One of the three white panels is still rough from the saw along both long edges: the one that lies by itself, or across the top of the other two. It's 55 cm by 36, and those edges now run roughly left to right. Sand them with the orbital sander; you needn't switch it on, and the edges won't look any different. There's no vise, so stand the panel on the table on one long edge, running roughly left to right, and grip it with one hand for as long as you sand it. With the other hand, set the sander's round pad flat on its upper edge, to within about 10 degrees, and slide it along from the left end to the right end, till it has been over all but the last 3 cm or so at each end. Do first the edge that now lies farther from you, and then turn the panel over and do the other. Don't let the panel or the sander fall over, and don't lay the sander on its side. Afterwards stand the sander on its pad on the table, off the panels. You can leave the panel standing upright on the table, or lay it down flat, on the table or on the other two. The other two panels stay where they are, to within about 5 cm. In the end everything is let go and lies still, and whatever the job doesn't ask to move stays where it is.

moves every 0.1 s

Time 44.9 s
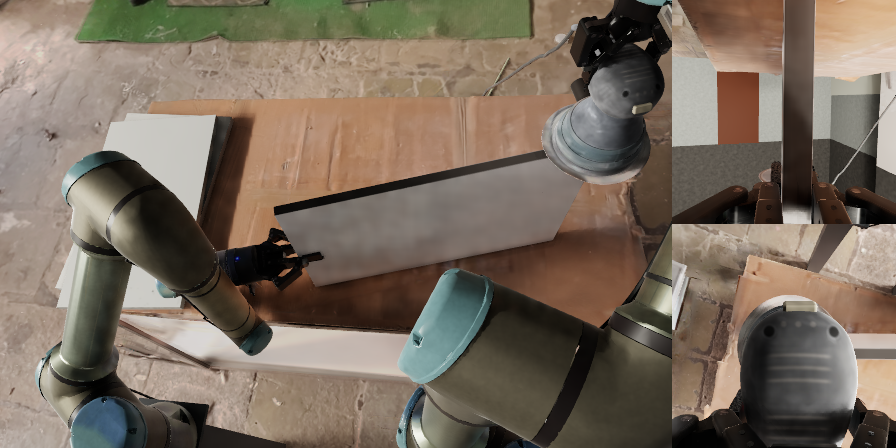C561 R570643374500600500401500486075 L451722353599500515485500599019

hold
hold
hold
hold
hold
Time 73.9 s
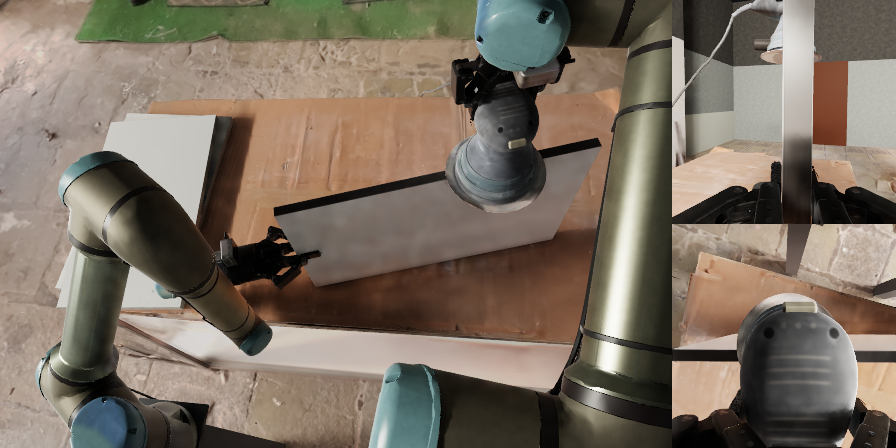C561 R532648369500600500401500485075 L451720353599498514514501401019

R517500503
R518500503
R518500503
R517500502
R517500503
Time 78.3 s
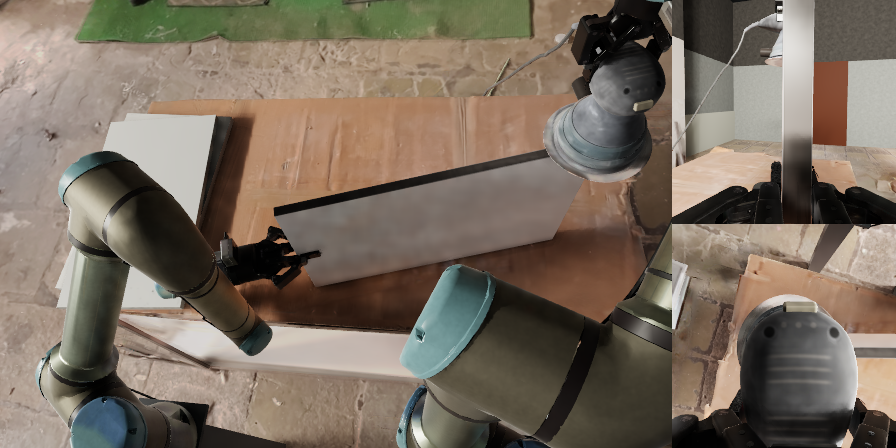C561 R571643376500600500401500485075 L451720353599498514514501401019

R512496536
R516496548
R521499558500501500490
R521505558500502500490
R522523554500506500490
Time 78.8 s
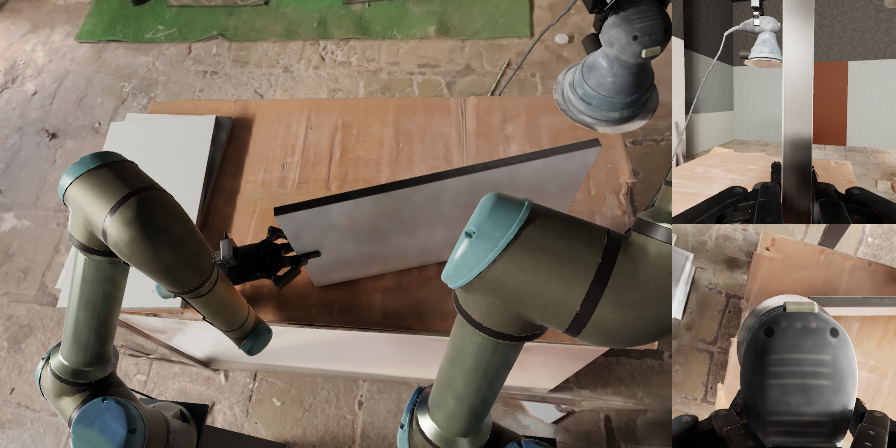C561 R580643399500600500401500487075 L451720353599498514514501401019

R522539550500510500490
R522555545500513501490
R523561543500514500490
R522566540500515500490
R522568538500515500490
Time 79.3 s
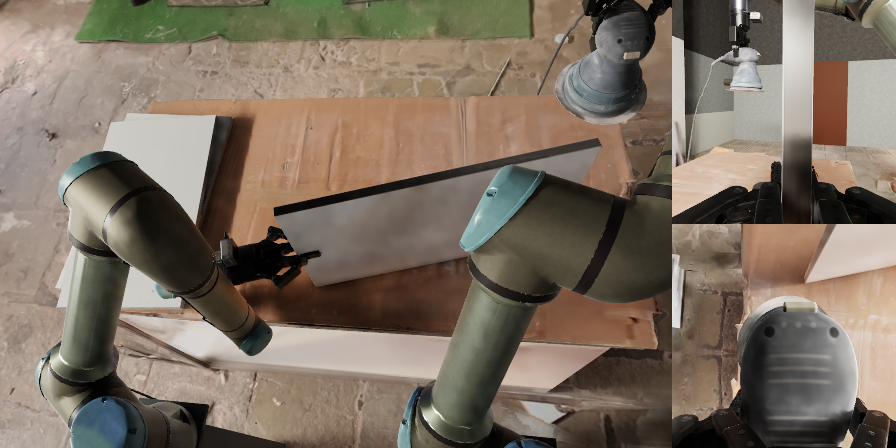C561 R590668419500600500400500508075 L451720353599498514514501401019

R518571533500512501490
R516573529500510501490
R514575525500509500490
R513576524500509500490
R512576522500509500490
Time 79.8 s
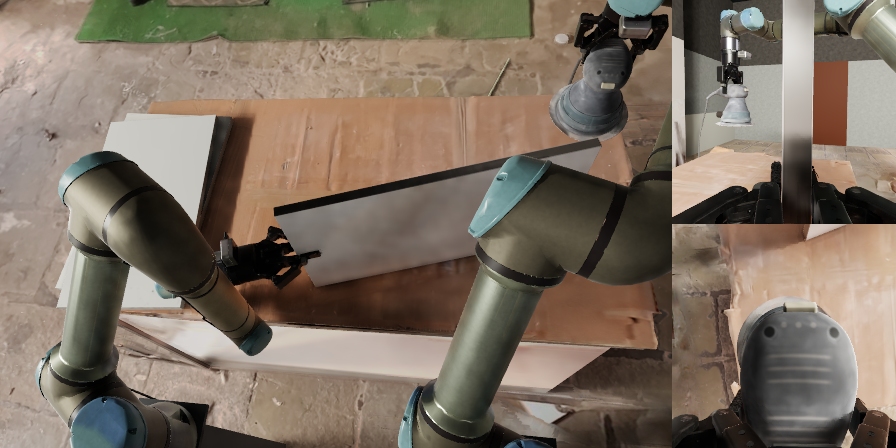C561 R597702432500600500403500523075 L451720353599498514514501401019

R512575522500509500490
R510569518500507500490
R508563515499505500490
R504549508
R502540504
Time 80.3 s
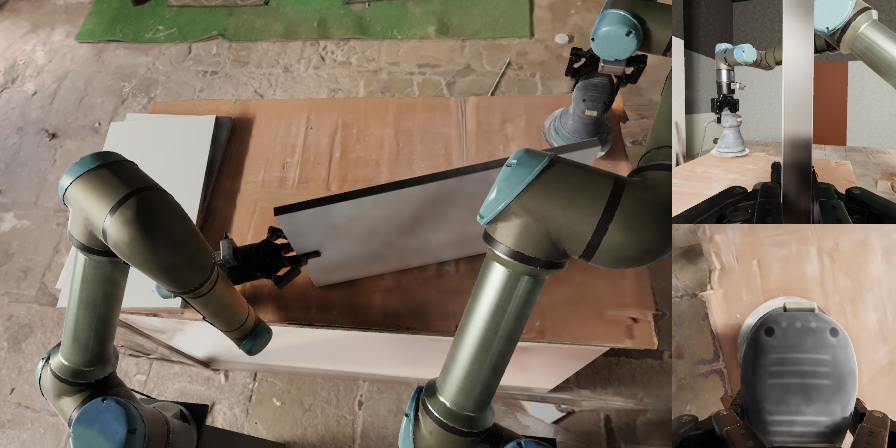C561 R601731438500600500405500532075 L451720353599498514514501401019

R499526500
R499519500
R499511500
R499508500
R500503500
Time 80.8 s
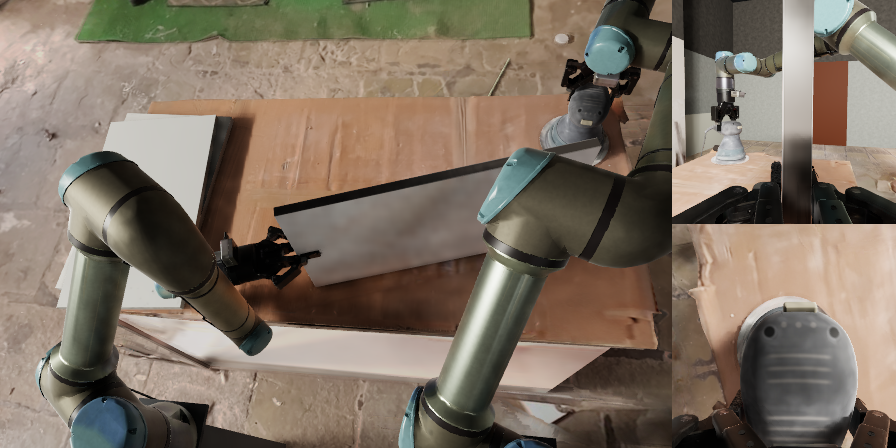C561 R601737438500600500405500532075 L451720353599498514514501401019

hold
hold
hold
hold
hold
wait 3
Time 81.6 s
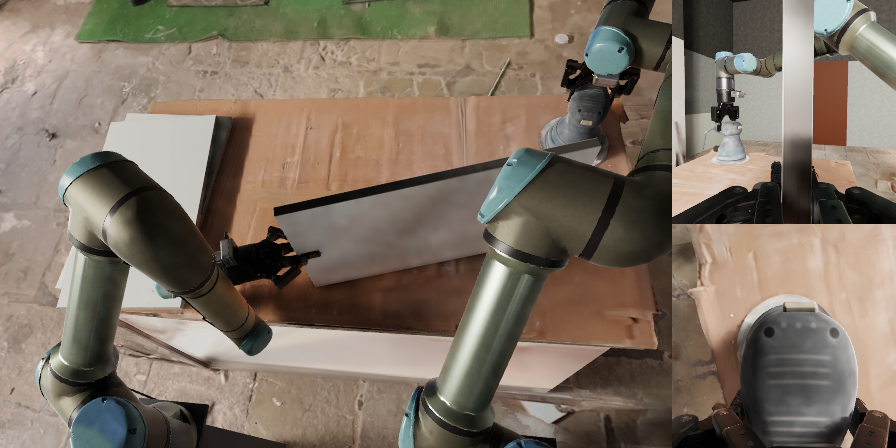C561 R601738438500600500405500532075 L451720353599498514514501401019

hold
hold
hold
hold
R500500501501501500514 L500500500500500500540
R500500501501501500513 L500500500500500500540
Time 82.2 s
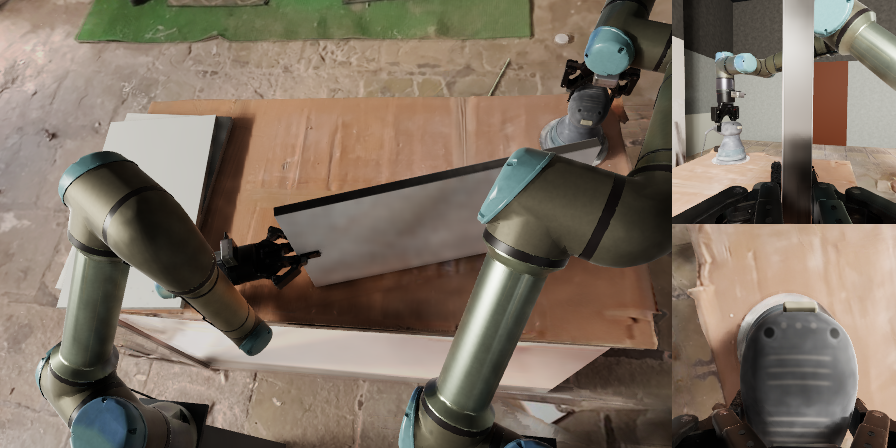C561 R601738438500600500405500532077 L451720353599498514514501401024

R500500500500500500513 L500500500500500500540
R500498500500499500508 L500500500500500500540
R500495500 L497499500500500502540
R499494500 L494498499499500503535
R500485500 L487493498499500506523
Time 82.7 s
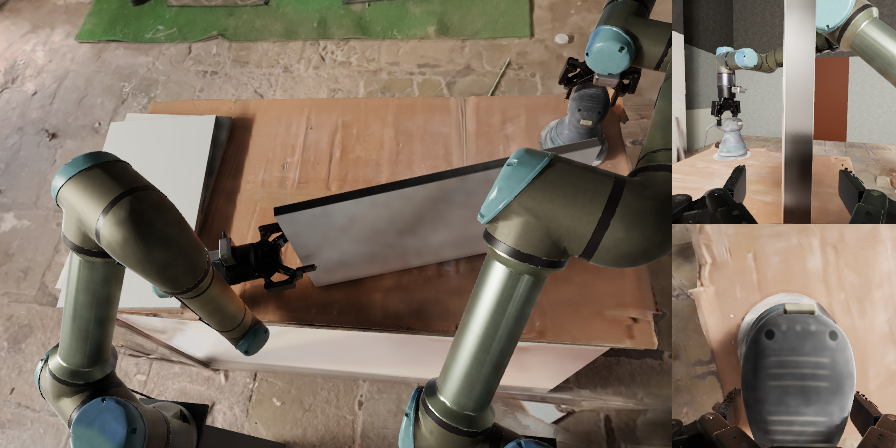C561 R601736438500600500405500532087 L450720353599501515515500401081

R500478501 L483491497499500508511
R500470501 L476487496499500512500
R500467500 L474486495498500514500
R500464500 L471485494498500514500
R500464500 L471485494498501514500
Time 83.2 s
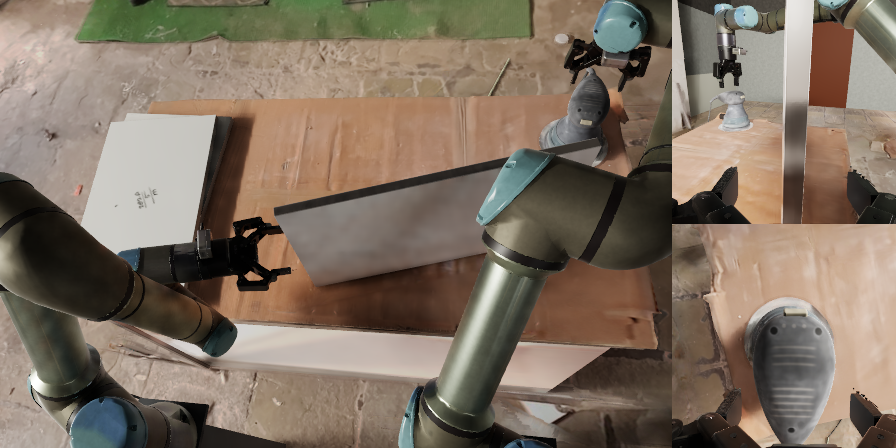C561 R601723438500600500405500532087 L439715351597521514515500401087

R500468501 L474487495499501512500
R500472500 L477487495499501511500
R500481500 L484492497499500508500
R500487500 L489492497500500506500
R500493501 L495496499
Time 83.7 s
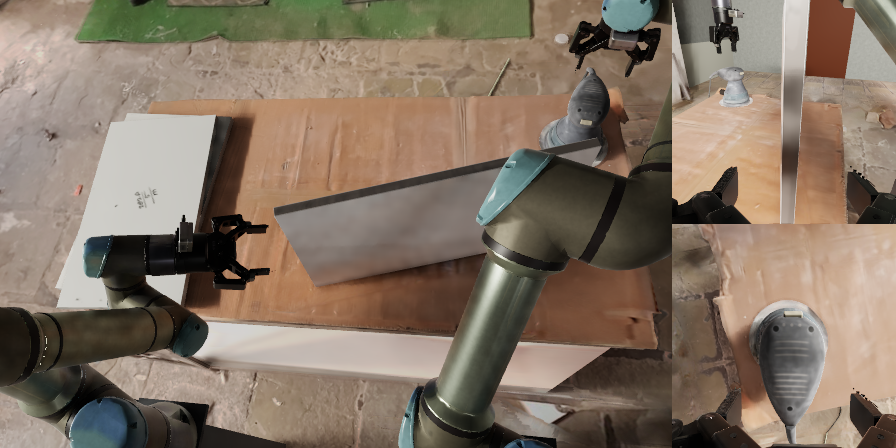C561 R601713438500600500405500532087 L431711349593535513514500401087

R500496501 L498497500
hold
hold
hold
hold
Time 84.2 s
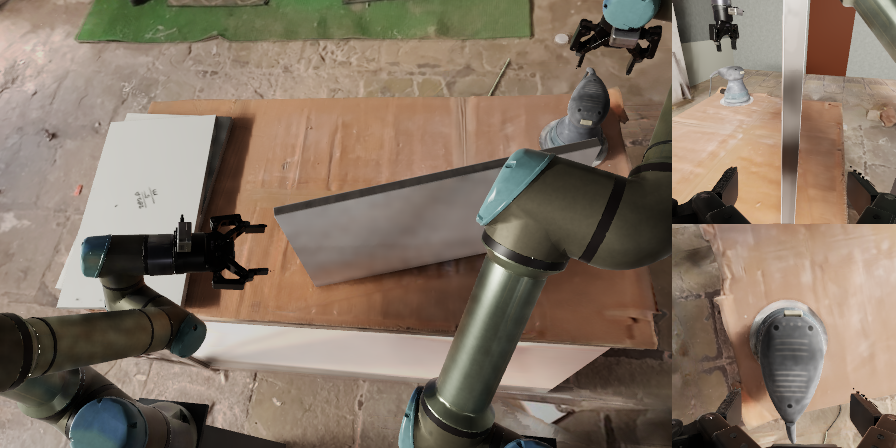C561 R601712438500600500405500532087 L430711349592536513514500401087

hold
hold
hold
hold
hold
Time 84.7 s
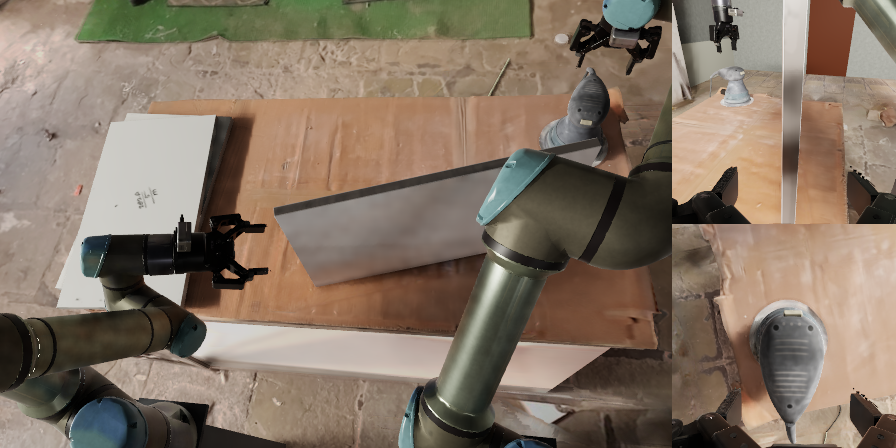C561 R601712438500600500405500532087 L430711349592536513514501401087

hold
hold
hold
hold
hold
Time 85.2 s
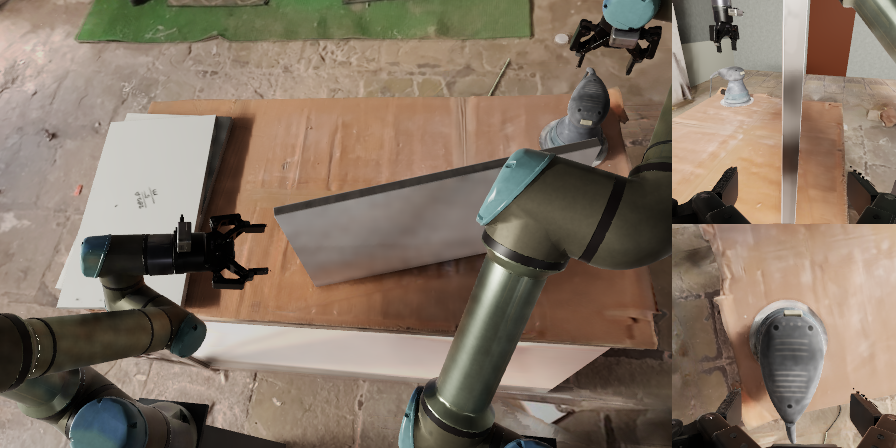C561 R601712438500600500405500532087 L430711349592536513514501401087

done
